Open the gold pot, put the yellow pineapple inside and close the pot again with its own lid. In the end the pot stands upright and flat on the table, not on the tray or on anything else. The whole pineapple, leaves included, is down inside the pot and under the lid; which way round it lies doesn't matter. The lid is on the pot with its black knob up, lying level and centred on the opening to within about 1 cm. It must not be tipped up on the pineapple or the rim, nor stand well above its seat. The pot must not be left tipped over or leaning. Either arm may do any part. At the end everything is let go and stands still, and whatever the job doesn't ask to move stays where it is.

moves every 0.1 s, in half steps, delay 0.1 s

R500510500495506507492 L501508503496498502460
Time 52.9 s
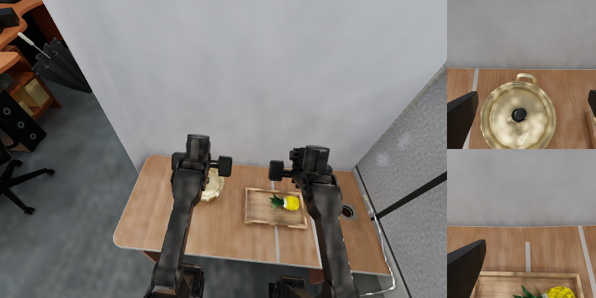C552 R562648352506563577600500492086 L487649356508566574600499490086

R502518501492512512492 L501516506492498502460
R500536500483528525500 L498532511482496505469
R500550500477540533500 L497544515477494506491
R501568496470556537500 L496560517469492510507
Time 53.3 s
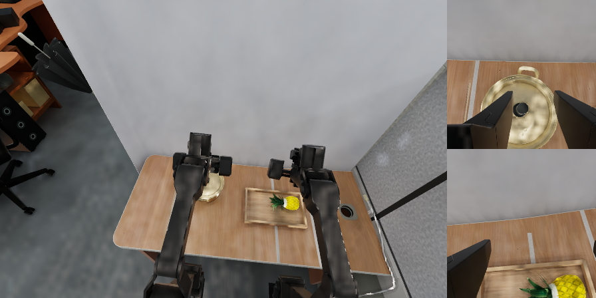C552 R563656351509572568596513474078 L486655358504574567600501493042

R501574491466566540500 L494570515462490513500
R501576484466576535500 L495576511460490516500
R504572481468580529500 L494574508460490516500
R503566478470582519500 L494574505460492519500
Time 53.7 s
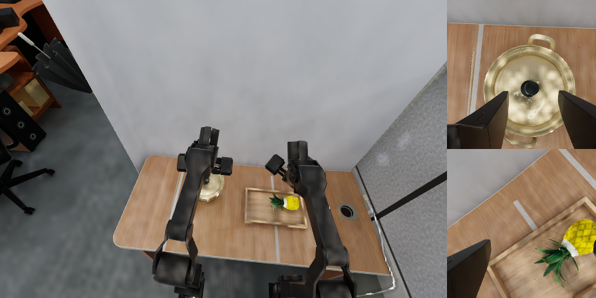C552 R564671348519589542567520428078 L485670360491589544599511498039

R504562473472584512500 L493576503459494521500
R504550473479576503500 L493566500464494521500
R504540476482566498500 L494556498468496519500
R503524485491546496500 L497536498478498514500
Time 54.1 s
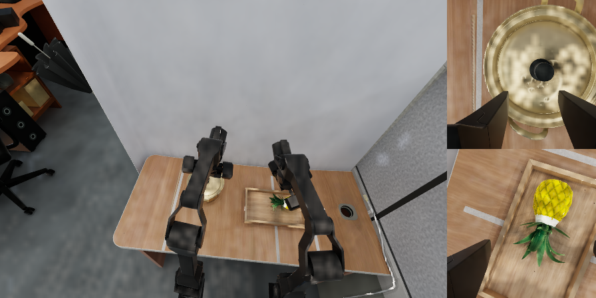C552 R565682342532594514519508402078 L484684359476595520597525497039

R502514489495530497500 L497524498486498510500
R501506496497512498500 L500510500495498504500
hold
hold
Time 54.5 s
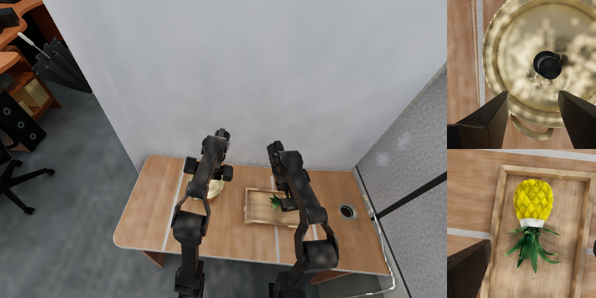C552 R565684340535594506506504400078 L483687359472595513596529496039

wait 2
R508510503 L502504504500502500500
R514522505 L500510507
R530544506498502496500 L503520514496502502500
R540562508496502495500 L504528519494502501500
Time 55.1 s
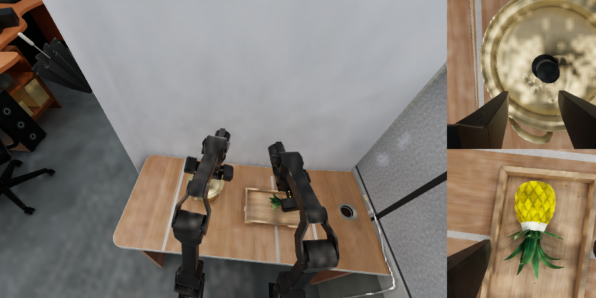C552 R568688341535593506506504400078 L483689360472595513596529496039

R546572507495502497500 L505532518
R543572508495502497500 L503530514497502501500
R533566505 L502528508
R522560503 L501526503
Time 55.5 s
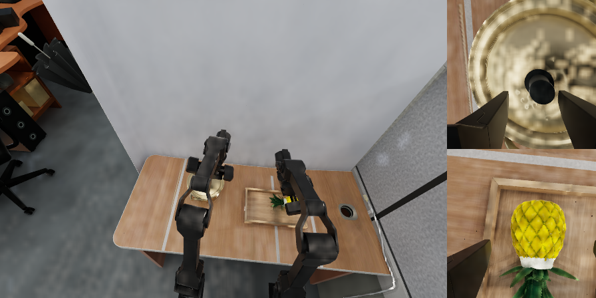C552 R577702342538592503505501400078 L484695363472595511595529494039

R513552502 L500524500
R509548501 L500520500
R507536500 L500516500
R504524498 L500510500
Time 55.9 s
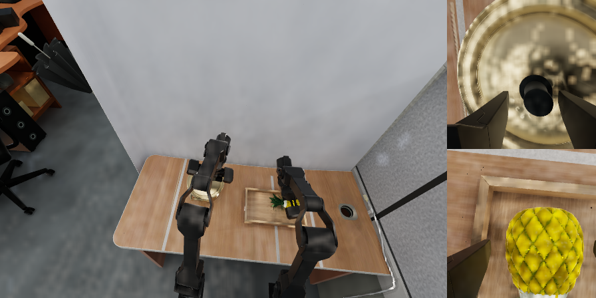C552 R579711342538592503505501400078 L484699363472595511595529494039

R500510500 L500506500
R500504500
hold
hold
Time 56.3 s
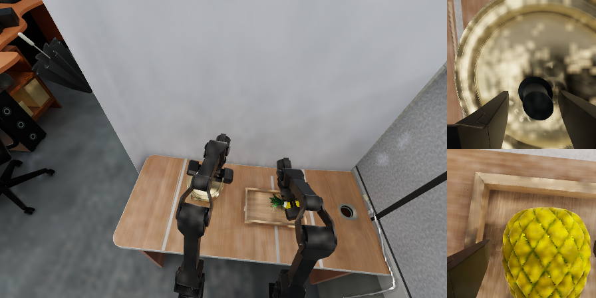C552 R579712342538592503505501400078 L484699363472595511595529494039

hold
R500500500500500500460 L501502498500500500461
R500502500500500500460 L500500500500500500461
R499500502500500500460 L500500500500498500476
R500500500500500500460 L502500501500500500482
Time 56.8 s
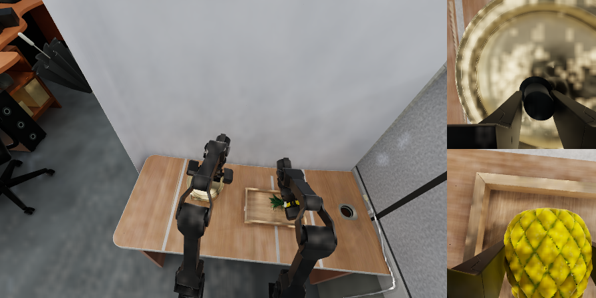C552 R579712342538592503505501400050 L484699363471595511595530494018

R500500500500500500460 L501500498500500500482
R499502497500500500460 L500500500500500500482
R501500498500500500460
hold
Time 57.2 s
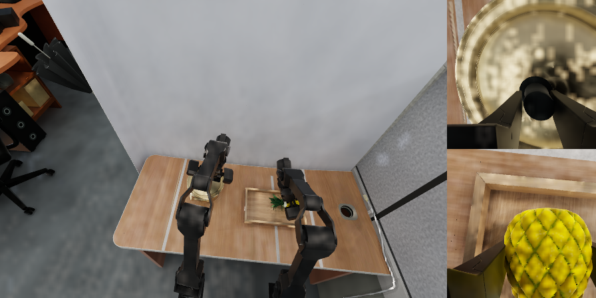C552 R579712342538592503505501400050 L484699363471595511595530494018

hold
L500498500
L500492500
R499488502 L500478500
R499474502 L500464500
R498450503503498502490 L487452501502496501490
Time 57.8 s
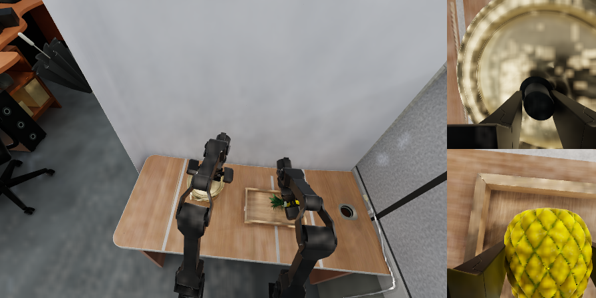C552 R579710342538593502505501400050 L484696363471595510595529493018

R497432505505498503490 L475446497500492500490
R480422518507486505490 L445454492500484500490
R464418528505476503490 L423462489500478500490
R433430544503460502490 L397476481502470501490
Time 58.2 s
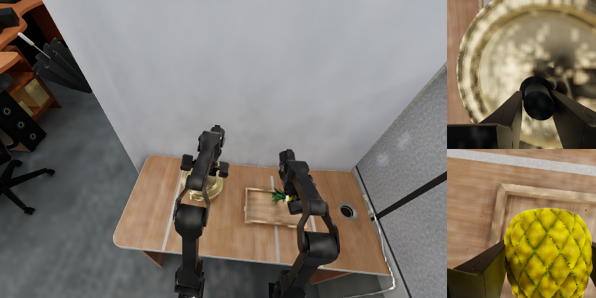C552 R575696346535593509514504401050 L474687362471595507596529503018

R414444555500450500490 L384486474502464501490
R393460560498440499490 L379494461500460500490
R384466559500438500490 L381492455500460500490
R376478551500436500490 L385492445500462500490
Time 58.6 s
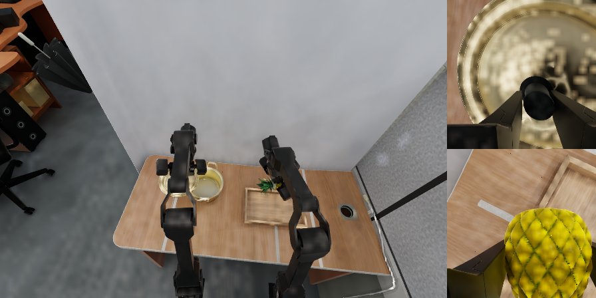C552 R558688357530594519545504411050 L454685357469595501592529524018

R371482543498436499490 L386492439500462500490
R368488531499436497490 L393494429500460500490
R365488524501438498490 L401492425502460501490
R363494513501438498490 L418494429502466501490
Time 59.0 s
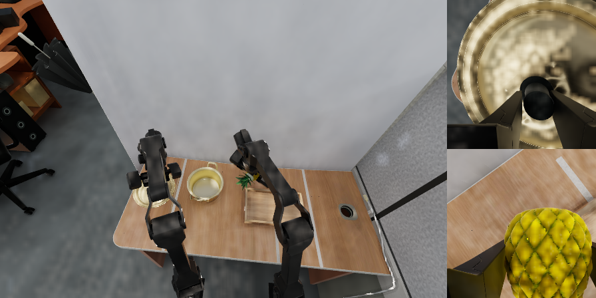C552 R528685366517594531583503444050 L429684343471595491581529551018

R362496507502438497490 L433494435500470500490
R362498496504440498490 L458496455500480500490
R365500488504440498490 L473496469500486500490
R381500482504448498490 L489498488
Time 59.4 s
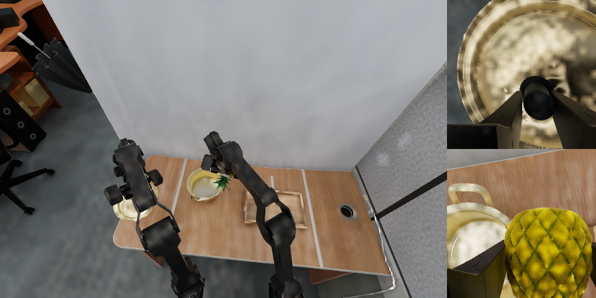C552 R500685366504593536599502483050 L419683333473595487572529563018

R397500481504456498490 L496498495
R431500484502470497490
R455500488501480498490
R480498494502492501490
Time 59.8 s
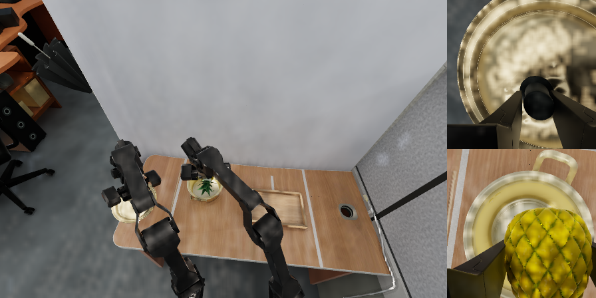C552 R484685363497593538600501508050 L419683333473595487571529564018

R494500498
hold
hold
hold
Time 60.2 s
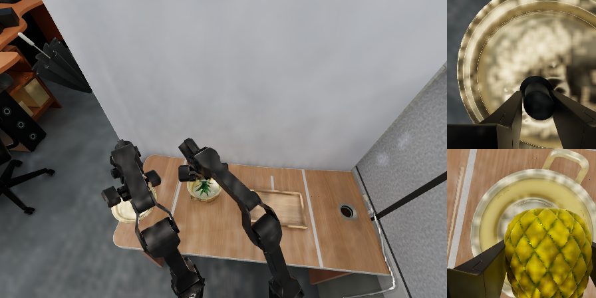C552 R483686363496592538600501509050 L419683332473595487571529564018

hold
R499500509
R499502519
R496510538504500501490
R492516550
R493528549
